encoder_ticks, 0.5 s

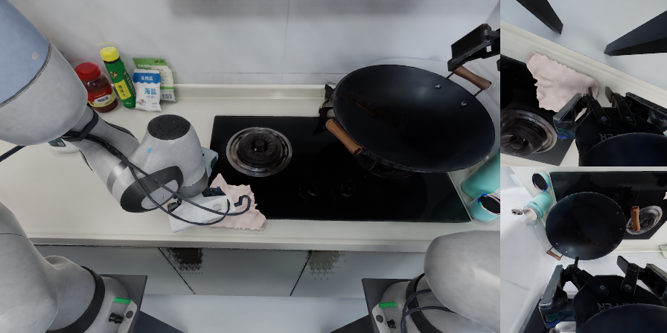R joints -1 -62 -7 -159 -4 126 -6, 356 -406 388, 49 1 -87, -1 100 0, 88. L joints -43 -5 -1 -172 1 168 -67, 225 143 20, 1 0 -100, -38 92 -1, 37. Camera -104 -1 692, 59 2 -80, 2 -100 -1
2038,1344,1964,245,2007,3484,1985,88,1564,1996,2038,93,2061,3959,1283,37

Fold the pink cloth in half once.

2038,1344,1964,245,2007,3484,1985,88,1566,2006,2040,104,2063,3954,1286,37
